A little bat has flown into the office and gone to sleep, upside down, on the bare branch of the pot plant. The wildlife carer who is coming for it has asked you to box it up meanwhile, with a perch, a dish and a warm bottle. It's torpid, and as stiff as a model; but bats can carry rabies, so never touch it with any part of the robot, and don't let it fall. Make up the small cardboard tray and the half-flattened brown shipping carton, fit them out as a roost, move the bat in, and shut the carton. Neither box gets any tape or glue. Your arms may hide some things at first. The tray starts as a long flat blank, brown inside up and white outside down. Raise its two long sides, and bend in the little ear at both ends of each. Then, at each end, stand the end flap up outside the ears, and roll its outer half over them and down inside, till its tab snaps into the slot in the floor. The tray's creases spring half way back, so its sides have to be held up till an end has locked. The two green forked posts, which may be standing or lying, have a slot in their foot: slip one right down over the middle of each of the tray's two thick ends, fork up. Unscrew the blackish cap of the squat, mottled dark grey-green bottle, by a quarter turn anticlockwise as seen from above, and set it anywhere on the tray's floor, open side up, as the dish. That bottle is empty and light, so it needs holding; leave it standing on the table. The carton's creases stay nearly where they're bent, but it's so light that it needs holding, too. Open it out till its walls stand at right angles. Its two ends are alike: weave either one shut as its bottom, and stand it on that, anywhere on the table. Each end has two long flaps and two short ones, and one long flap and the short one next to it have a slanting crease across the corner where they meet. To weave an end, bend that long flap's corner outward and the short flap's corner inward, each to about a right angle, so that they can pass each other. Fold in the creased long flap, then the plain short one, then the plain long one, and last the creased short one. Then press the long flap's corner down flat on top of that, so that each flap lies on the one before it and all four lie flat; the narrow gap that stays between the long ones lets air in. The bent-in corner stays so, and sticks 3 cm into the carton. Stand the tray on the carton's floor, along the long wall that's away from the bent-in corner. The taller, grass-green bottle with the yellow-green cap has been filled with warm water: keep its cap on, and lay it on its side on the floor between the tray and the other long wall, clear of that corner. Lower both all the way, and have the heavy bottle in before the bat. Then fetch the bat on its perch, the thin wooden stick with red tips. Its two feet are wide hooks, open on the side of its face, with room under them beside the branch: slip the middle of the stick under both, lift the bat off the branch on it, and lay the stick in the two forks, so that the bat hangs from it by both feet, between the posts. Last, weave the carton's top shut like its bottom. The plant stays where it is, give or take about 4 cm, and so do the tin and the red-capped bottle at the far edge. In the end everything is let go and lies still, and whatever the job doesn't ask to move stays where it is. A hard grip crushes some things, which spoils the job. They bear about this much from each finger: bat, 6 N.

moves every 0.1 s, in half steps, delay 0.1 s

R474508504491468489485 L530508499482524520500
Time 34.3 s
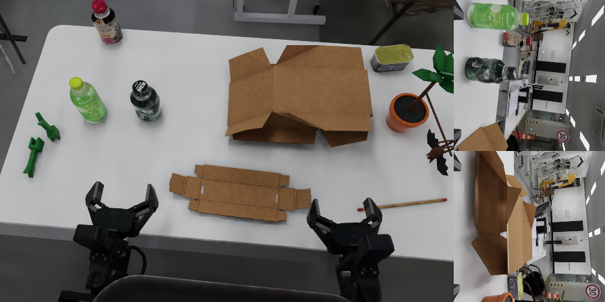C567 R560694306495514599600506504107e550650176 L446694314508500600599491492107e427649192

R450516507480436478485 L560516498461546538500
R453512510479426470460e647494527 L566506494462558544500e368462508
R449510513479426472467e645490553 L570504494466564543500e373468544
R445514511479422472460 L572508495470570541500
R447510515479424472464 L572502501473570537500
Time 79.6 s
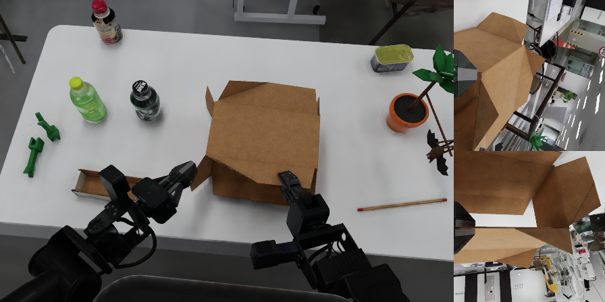C567 R529685310469534589506407537003e595641194 L483686315568515571571463440000e395641217

L500504498
L500504498
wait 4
L498508496500500502500
L493514495
L501518492
L509518489
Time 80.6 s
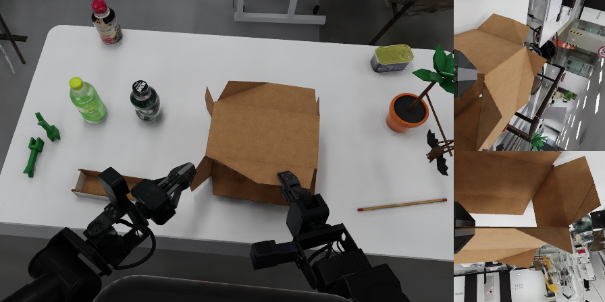C567 R529685310469534589506407538003e595641194 L482688315568515572571464440000e396641216

L519518486
L521516488
L522518494
L522516500
L522514504
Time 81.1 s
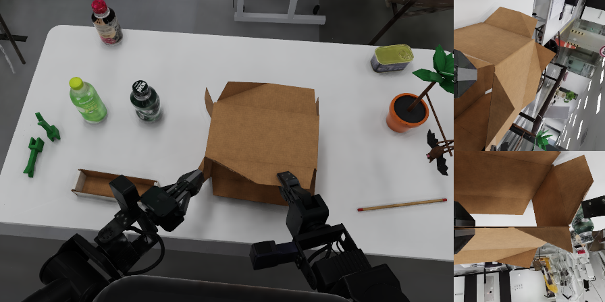C567 R529685310468534589506408538003e595641194 L487692313568515571571464440000e400644216

L521516508
L517516512
L515516515
L495490492501500508500
L477466470501502514500
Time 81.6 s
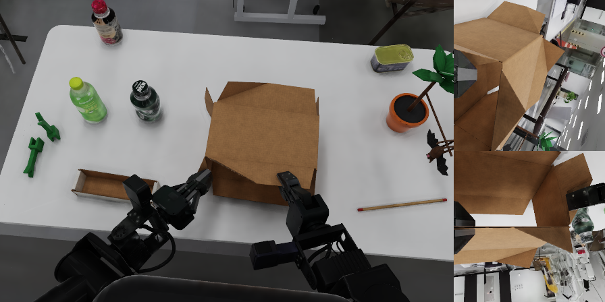C567 R529685310469534589506408538003e595641194 L491695314568516572572464440000e403646218

L487446469503510538500
L504440482505514560500
L526432504511516551500
L536448517508514539500
L535466533504508522500
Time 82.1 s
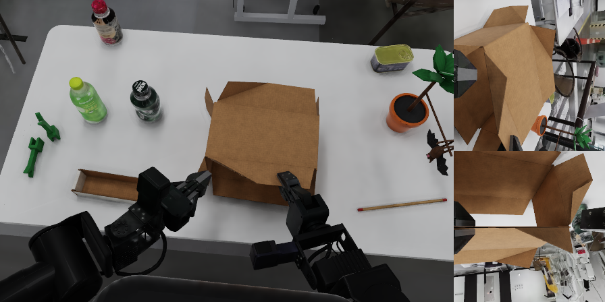C567 R529685310469534589506408538003e595641194 L491685310563540567574494433000e390637223

L532466547504502504500
L526478540
L519482532
L519480530
L521476532
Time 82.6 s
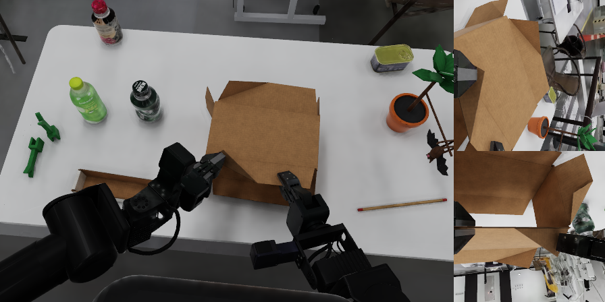C567 R529685310469534589506407538003e595641194 L498680318562543566573499432000e394639232

L514460519500510504500
L507446507499518508500
L520466526496540520500e503472580
L542496542491560531500
L546502562491564533500
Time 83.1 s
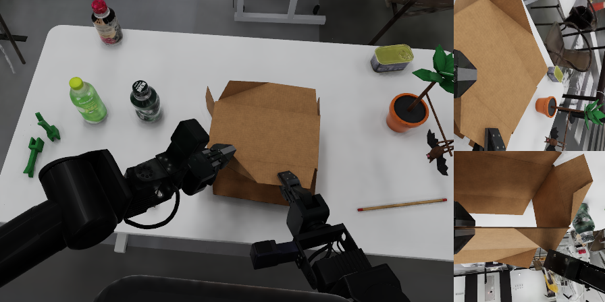C567 R529685310469534589506407538003e595641194 L503676320570554547555501416000e397635245

L550498566493566533500
L548508562493562533500
L545512558493560533500
L530522539498536518500
L514528525503508506500
